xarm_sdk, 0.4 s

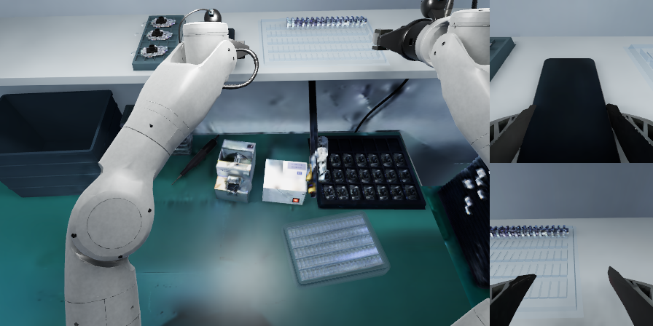R 681 -328 619, 88 0 -47, 0 -100 0, 81. L 738 77 557, 85 0 -52, 0 -100 0, 75. Camera 67 6 995, 58 1 -82, 0 -100 -2
right.set_servo_cartesian([680.6, -328.5, 618.9, -179.5, -62.0, -0.3])
right.set_gripper_position(839)
left.set_servo_cartesian([738.0, 77.4, 557.5, 179.8, -58.3, 0.4])
left.set_gripper_position(777)

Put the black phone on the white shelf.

right.set_servo_cartesian([680.6, -328.6, 618.8, -179.6, -62.0, -0.2])
right.set_gripper_position(847)
left.set_servo_cartesian([739.6, 77.7, 555.0, 179.8, -58.3, 0.4])
left.set_gripper_position(363)
